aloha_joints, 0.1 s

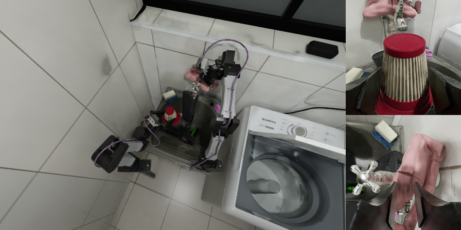R joints -8 114 134 -78 -47 -70, 449 -190 312, 46 67 -58, 89 -36 30, 28. L joints -32 78 10 86 17 -6, 265 0 206, 61 -73 29, -77 -64 1, 73. Camera -128 -37 970, 46 2 -89, 1 -100 -2
[-0.561, 1.364, 0.172, 1.506, 0.296, -0.101, 0.84, -0.135, 1.983, 2.345, -1.366, -0.813, -1.224, 0.32]

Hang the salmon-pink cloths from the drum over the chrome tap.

[-0.563, 1.365, 0.174, 1.521, 0.294, -0.098, 0.46, -0.138, 1.966, 2.336, -1.302, -0.816, -1.228, 0.32]
